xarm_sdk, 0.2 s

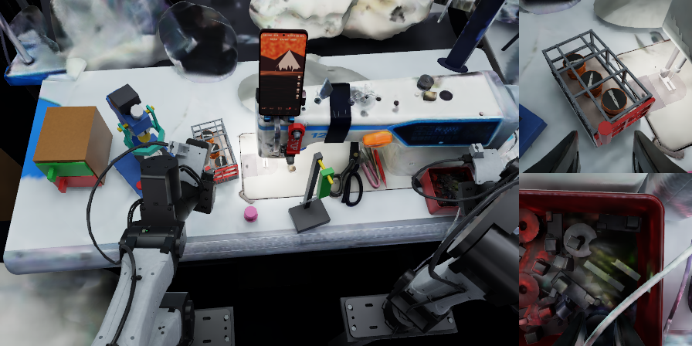R 216 -397 47, 39 0 -92, 0 -100 0, 19. L 282 149 124, 78 -29 -55, -34 -94 1, 35. Camera -105 65 826, 47 -4 -88, -8 -100 0
right.set_servo_cartesian([216.2, -396.8, 46.9, 179.7, -22.9, 0.3])
right.set_gripper_position(168)
left.set_servo_cartesian([282.4, 148.8, 124.5, 179.3, -56.5, -19.4])
left.set_gripper_position(307)

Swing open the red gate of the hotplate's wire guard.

right.set_servo_cartesian([216.1, -396.9, 47.1, 179.7, -22.9, 0.4])
right.set_gripper_position(148)
left.set_servo_cartesian([299.5, 146.2, 120.3, 181.1, -59.3, -20.8])
left.set_gripper_position(306)
